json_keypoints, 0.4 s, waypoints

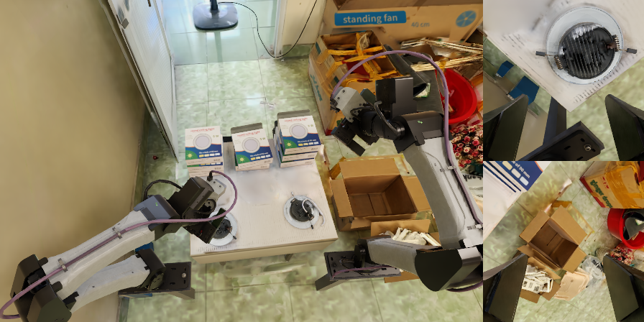R 310 -297 275, 66 12 -74, 62 -63 46, 87. L 134 163 95, 34 -29 -90, -64 -76 0, 87. Camera -131 41 896, 51 -1 -86, -6 -100 -2
{"right": {"points": [230.7, -310.9, 364.0, 276.8, -262.8, 250.8, 343.7, -330.4, 299.9]}, "left": {"points": [93.5, 197.5, 202.2, 99.6, 122.1, 94.7, 168.6, 204.0, 94.5]}}

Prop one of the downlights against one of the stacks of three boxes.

{"right": {"points": [233.4, -308.1, 364.5, 284.5, -262.8, 252.3, 353.2, -319.3, 311.8]}, "left": {"points": [85.9, 177.8, 180.1, 93.8, 98.9, 75.3, 165.2, 178.5, 75.3]}}
